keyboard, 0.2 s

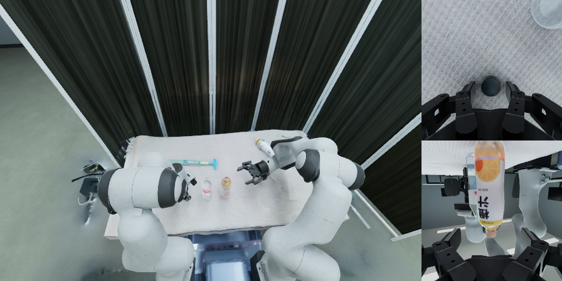R 160 958 522, -92 -1 -40, 40 -1 -92, 85. L -187 1088 463, 0 100 0, 67 0 -74, 45. Camera 1116, -2 77 64, 100 2 0

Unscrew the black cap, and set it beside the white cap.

L> r1 z7
